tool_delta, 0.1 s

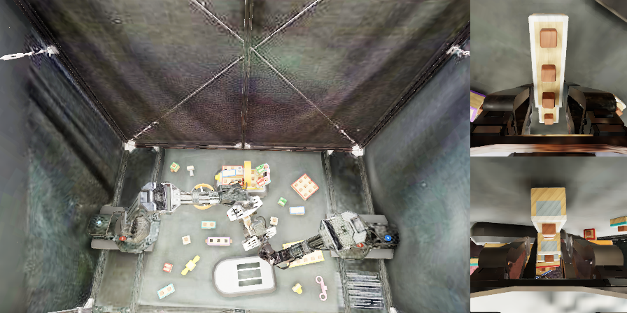R 61 1175 245, -42 50 76, -88 -2 -48, 46. L 43 1177 276, 4 100 -8, 88 0 47, 31. Camera 1228, 0 90 44, 100 0 0

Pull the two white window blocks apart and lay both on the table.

R509500508500501499501 L501499504500500500469
